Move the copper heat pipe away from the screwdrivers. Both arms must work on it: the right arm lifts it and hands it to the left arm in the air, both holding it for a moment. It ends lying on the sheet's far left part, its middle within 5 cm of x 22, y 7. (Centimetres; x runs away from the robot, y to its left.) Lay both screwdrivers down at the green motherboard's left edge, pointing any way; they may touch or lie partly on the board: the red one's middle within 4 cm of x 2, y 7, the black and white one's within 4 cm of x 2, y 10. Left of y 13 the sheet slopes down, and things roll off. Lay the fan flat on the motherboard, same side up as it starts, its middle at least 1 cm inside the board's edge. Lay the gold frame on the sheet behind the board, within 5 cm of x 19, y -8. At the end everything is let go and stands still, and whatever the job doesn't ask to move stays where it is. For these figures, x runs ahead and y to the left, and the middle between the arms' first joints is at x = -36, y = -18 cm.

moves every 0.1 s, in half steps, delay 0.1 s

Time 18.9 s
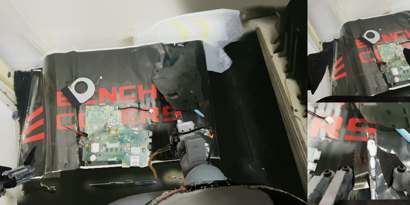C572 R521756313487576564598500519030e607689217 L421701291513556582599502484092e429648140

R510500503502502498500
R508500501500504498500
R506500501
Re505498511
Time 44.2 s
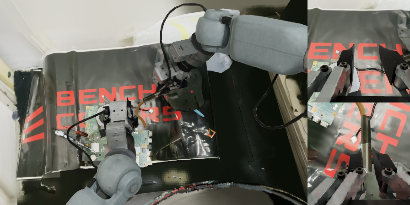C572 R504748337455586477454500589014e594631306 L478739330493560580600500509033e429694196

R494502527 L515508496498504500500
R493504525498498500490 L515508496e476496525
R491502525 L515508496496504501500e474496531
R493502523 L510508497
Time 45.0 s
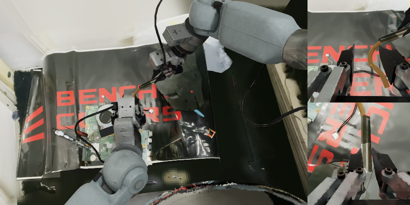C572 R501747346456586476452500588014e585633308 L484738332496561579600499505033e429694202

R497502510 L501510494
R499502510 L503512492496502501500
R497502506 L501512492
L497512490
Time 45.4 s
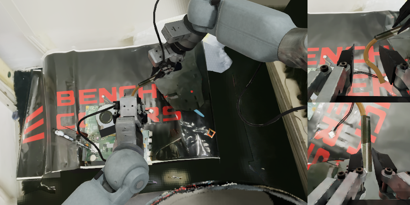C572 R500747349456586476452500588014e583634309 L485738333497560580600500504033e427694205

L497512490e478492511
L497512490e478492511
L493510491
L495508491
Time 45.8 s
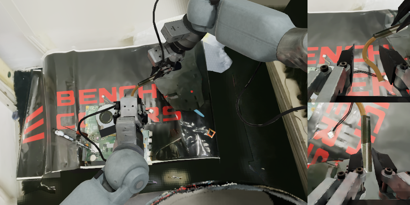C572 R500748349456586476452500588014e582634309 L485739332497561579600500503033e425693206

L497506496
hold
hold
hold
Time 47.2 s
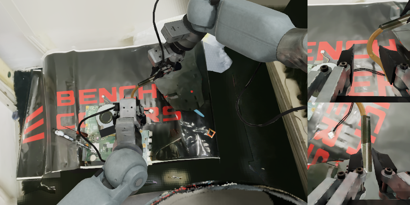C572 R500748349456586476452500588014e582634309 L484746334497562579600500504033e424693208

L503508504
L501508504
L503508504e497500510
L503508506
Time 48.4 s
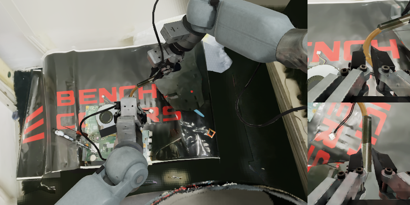C572 R499748348455586475452500587014e582634309 L485749335497561579600500504010e424693210

R503500504 L498504498
R503500504 L498504498
R503500504 L498504498
R503500504 L498504498
R503500504 L498504498
R503500504 L498504498
R503498504500500498522 L498504498
R503496504500500498521 L498504498
R507482507502500500518
R508470503500500500507
R512468502 L485498504502494500492
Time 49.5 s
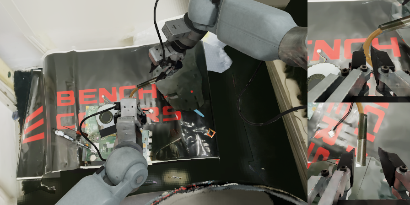C572 R501746349456587476452500588033e583633309 L484750335497562578600500503009e425693210

R508472499 L471500508502488500492
R524476487502494498500 L450504515500484500492
R537478479505490495500 L439504518500484500492
R525486481503492496500e529488494 L456502514500490500492
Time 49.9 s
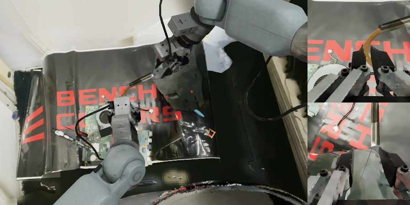C572 R506741350458588477450499587034e588628308 L477750337490562578599500512009e425694209

R515496476503494496500e525496493 L456504512500492500492
R519502466503492496500 L441504516500492500492
R523502465503492494500 L433504519500490500492e497498490
R524502469505492495500 L433502521502490500492e503500490
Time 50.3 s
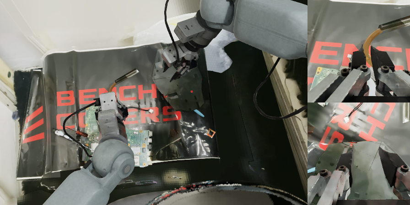C572 R512740346463590478446498584034e594625307 L466752340485562577598501518009e423693209

R523504465505490495500 L435506518500488500492
R525506465503492494500 L433506515500488500492
R523508465503492494500 L433504519502490500492
R525510465505492495500 L431504521502490500492
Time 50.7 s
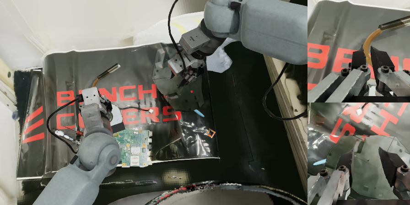C572 R518741342468593480442497581034e599622305 L453753343480562576597500526009e423692208

R523510465503492494500 L433504521500490500492
R523508463503492494500 L435510520500490500492e505504505
R523508465505490495500e526502487 L433516521502488500492e510506503
R523508465503492494500e526504487 L439522516500488500492
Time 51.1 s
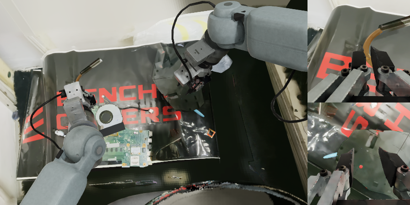C572 R524743337473595483438497578034e603620304 L439755347474562574595500533009e422692209

R522512457503492494500 L454530512500488500492
R529514451505488493500 L464538513500486500492
R537514446505488493500 L481540506500484500492
R535512450505488493500 L489530505500484500492
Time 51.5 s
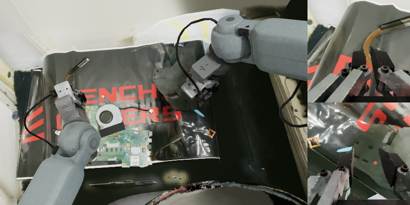C572 R530745330480597486432496574034e608620301 L430762349467562571591501542009e424693211

R537514450505488491500 L499522504500492500492
R535516450507488491500 L499516504
R535518448505488493500e527504481 L502506502500500500524
R535518446505488493500e524508483 L506498503500500500524
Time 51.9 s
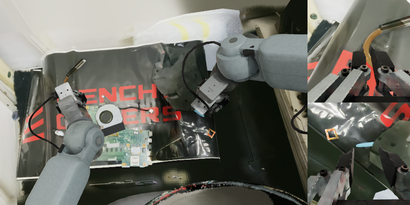C572 R539748323487599491427497568034e612618298 L428766349463562569588501547010e428695213

R533524448505490493500 L505478505502500500520
R529528447505488493500 L505464505502500498507
R526532455503488490500 L509446493500500498520
R517530462503490492500 L510438483500500500519
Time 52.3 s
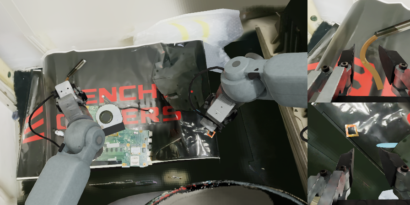C572 R546753316494600496421497562034e616619296 L429762348463562569588501547034e428695212

R508524473503492496500 L516444486502502500514e508502473
R503518478501494496500 L512454487e509502475
R500512486 L512462487
R496510487500496498500 L509466491
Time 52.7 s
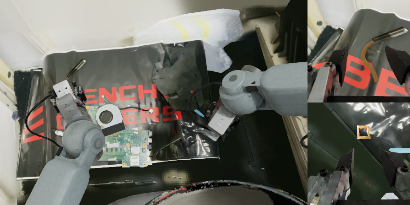C572 R549757313497600499419498558034e615620296 L431752345463562569589502546050e428695208

R499510490 L507472493
R498508488498496498500 L505478495
R497506490 L504482497
R497506490 L503486496
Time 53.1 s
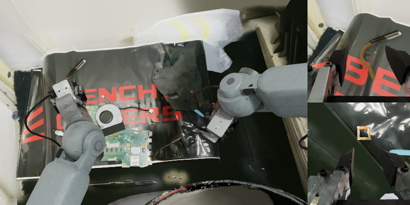C572 R549758313499600500418499557034e614621297 L432747343463562569589501546050e428694206

R499506490500498498500 L503486496
R499506490 L503488496
R496504485 L503488496
R498504488498498498500 L503488496
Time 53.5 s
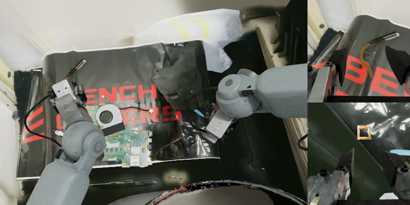C572 R549759313500600501417499556034e613621298 L433745342463562569589501546050e428694205

R498504488 L502492498
R498504488e502510498 L500496500
R499504492e504510497
R498500498
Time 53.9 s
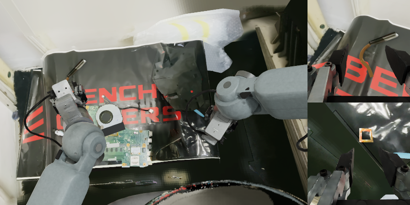C572 R549759312501600501417500555034e613622298 L433744342463562569589501546050e428694205

hold
hold
R498504500
R496508497
R497512496
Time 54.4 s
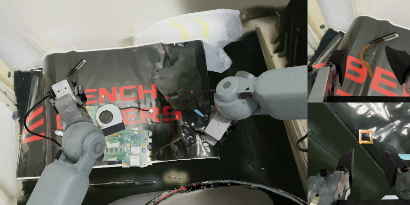C572 R549760311501600500417500555034e613622298 L433744342463562569589501546050e428694205

R495512495
R494512497500502502500
R496512497
R496510497
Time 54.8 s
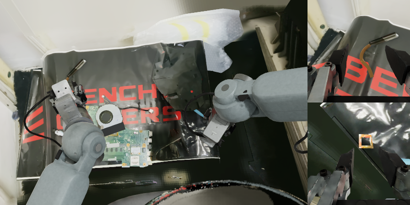C572 R548762311500600500417500556034e612624298 L433744342463562569589501546050e428694205

R497510496
R495512495500502500500
R494512497
R494512497
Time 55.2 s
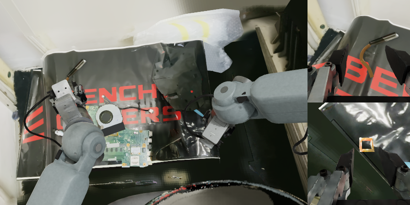C572 R547764310500600500418500557034e612625298 L433744342463562569589501546050e428694205

R496510497
R498510498
R498510500
R498512500
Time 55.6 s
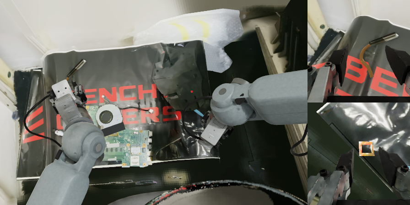C572 R547765309500600500418500557034e611627298 L433744342463562569589501546050e428694205

R500512500
R500512500
R500512500
R500500500
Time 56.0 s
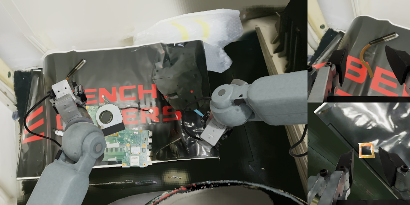C572 R547767309500600500418500557034e611628298 L433744342463562569589501546050e428694205

hold
R500498500
hold
R502502500500500500466
R502506502500500500466
R502506502500500500476
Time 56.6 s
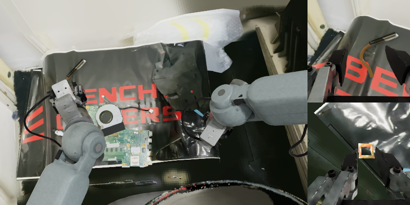C572 R547767309500600500418500557022e611627298 L433744342463562569589501546050e428694205

R502506500500500500481
R502502500500500500481
R502500500500500500481
R502484500
R502470500
R493456505
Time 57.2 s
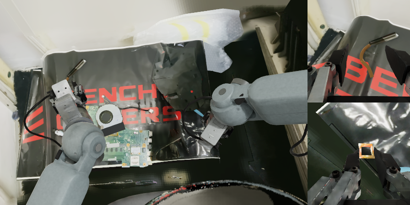C572 R547765309500600500418500557020e611626298 L433744342463562569589501546050e428694205

R485448510
R487464510
R495488507
hold
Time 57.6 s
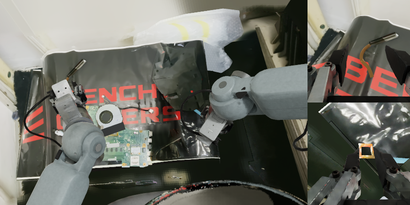C572 R545757310499600500418500557020e612622298 L433744342463562569589501546050e428694205

hold
R476498515498510502490
R450498530495520505490
R451498534499514508490
R455500532499512506490
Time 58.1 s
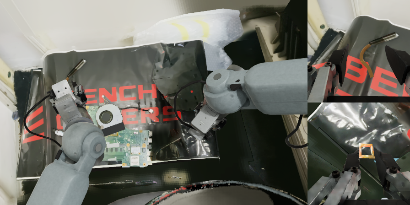C572 R539757313497600498423499563020e609624300 L433744342463562569589501546050e428694205

R445500533497516506490
R432496541497516506490
R456498530499510504490e479526505
R456500530499510504490e481528504
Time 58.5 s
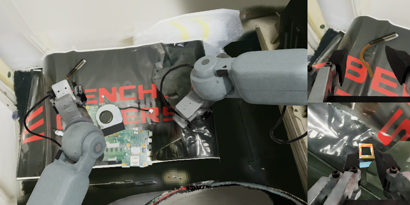C572 R528756320493600497429497571020e604627302 L433744342463562569589501546050e428694205

R445502531495516505490
R434498542497516508490
R455498532499512506490
R458500529497512504490
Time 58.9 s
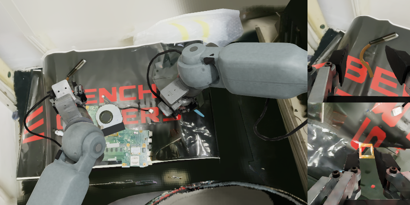C572 R518755326488599495436496577020e598632304 L433744342463562569589501546050e428694205

R445500533495514505490
R434498542497516506490
R458500531499512504490
R456500526497512504490e471524502
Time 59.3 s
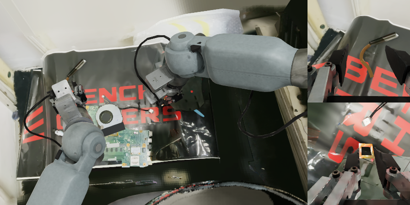C572 R507755333484599494444496583020e591636306 L433744342463562569589501546050e428694205

R447500533497514506490
R432498539497516508490
R456500528497512504490
R458500529497512504490
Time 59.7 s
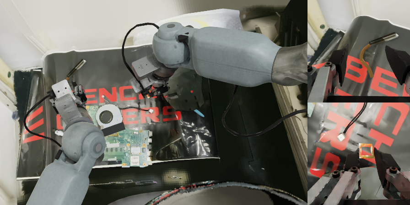C572 R497754338480598494452495587020e584639307 L433744342463562569589501546050e428694205

R447500533497516506490
R436500538497516508490
R456500528497512506490
R458510529497514506490
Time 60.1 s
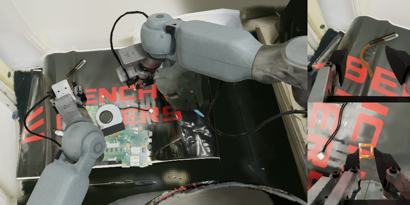C572 R486754345475597494461496592020e574643307 L433744342463562569589501546050e428694205

R449520534495518505490
R448520529495516505490e443538486
R465528524495520507490e466544481
R476540515494526511490
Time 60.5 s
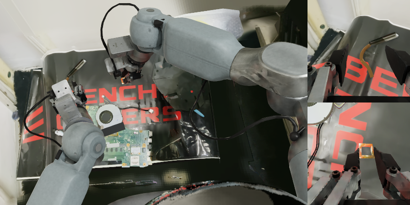C572 R476757351471596495471497596020e565648306 L433744342463562569589501546050e428694205

R489540507493528509490
R496532499493528509490
R498520502497516508490
R503518496
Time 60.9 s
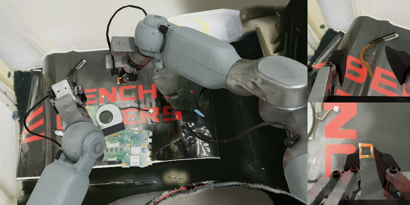C572 R474763353464593497489499599020e564655302 L433744342463562569589501546050e428694205

R500506500500500500514
R498500500500500500513
R496484499500500500511
R498468500500500500505
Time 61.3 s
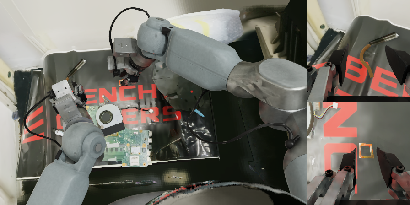C572 R474764352463593497490500600029e566656302 L433744342463562569589501546050e428694205

R512440504500500500530
R526424505500500500529
R535408507502498502521
R538400503502498502507
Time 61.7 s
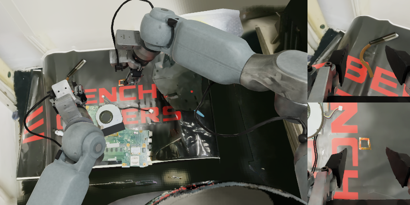C572 R478753353464593497491500600056e573651304 L433744342463562569589501546050e428694205

R522436503
R500476500
R495500493
R499502496
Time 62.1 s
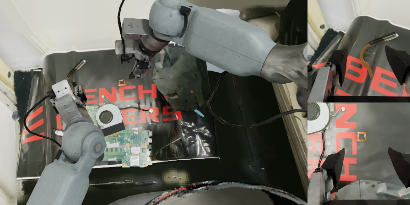C572 R482742354463593497490499600060e580646305 L433744342463562569589501546050e428694205

R499502496
R499502496
R499502496
hold
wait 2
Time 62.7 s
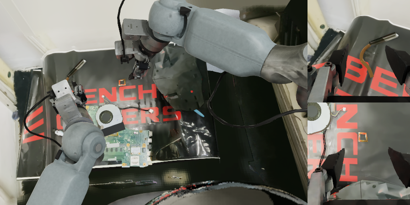C572 R482742353463593497490499600060e580646305 L433744342463562569589501546050e428694205

hold
hold
hold
hold
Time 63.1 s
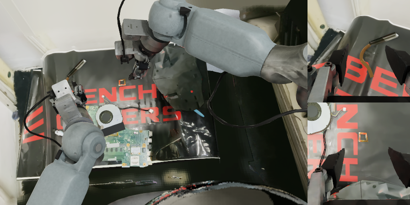C572 R482742353463593497490499600060e580646305 L433744342463562569589501546050e428694205

hold
hold
hold
hold
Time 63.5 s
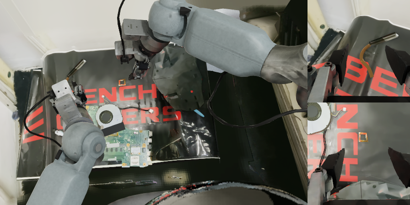C572 R482742353463593497490499600060e580646305 L433744342463562569589501546050e428694205

hold
hold
hold
hold
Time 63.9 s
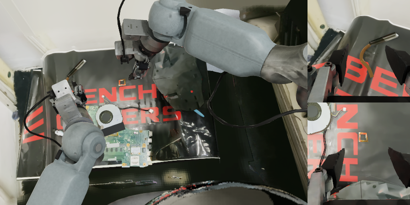C572 R482742353463593497490499600060e580646305 L433744342463562569589501546050e428694205

done
